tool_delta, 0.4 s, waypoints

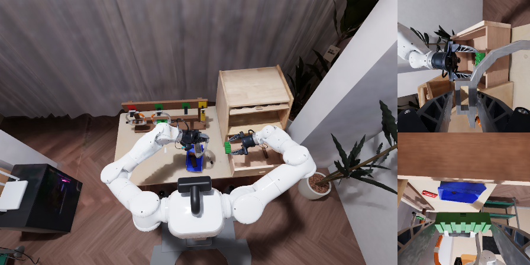R 179 1132 546, -82 57 -2, 7 8 -99, 72. L 25 1025 549, 89 44 10, -45 90 -2, 26. Camera 1333, -1 87 50, 100 1 0

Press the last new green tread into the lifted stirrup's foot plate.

R412490562498488499460 L507489498506499508474
